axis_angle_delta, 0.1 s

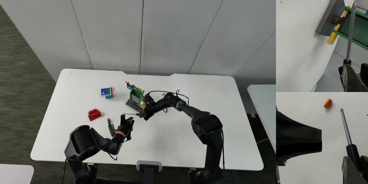R 327 21 129, -10 68 -73, 85 -33 -42, 14. L 285 81 132, 83 -35 -44, 53 23 82, 16. Camera -80 48 1042, 53 0 -85, 4 -100 3

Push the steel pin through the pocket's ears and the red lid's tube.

right position: 0.0 0.0 0.0; rotation: -0.85 -0.42 -0.32 0.1; gripper: 0.0
left position: -0.2 0.1 0.3; rotation: 0.58 -0.53 -0.63 0.5; gripper: 1.7
